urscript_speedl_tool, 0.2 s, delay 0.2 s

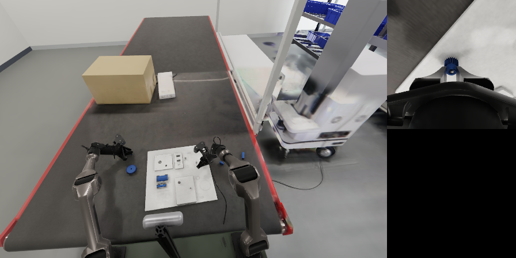R 42 892 582, -28 93 23, -66 -1 -75, 14. L -436 893 666, 54 71 45, -63 -1 78, 16. Camera 925, -1 72 69, 100 2 0

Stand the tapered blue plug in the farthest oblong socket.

speedl(in_tool([0.004, 0.003, 0.004, 0.00, 0.00, 0.00]), a=5) # right
rq_move(169) # right
speedl(in_tool([-0.044, -0.009, -0.037, -0.02, -0.01, -0.04]), a=5) # left
rq_move(255) # left
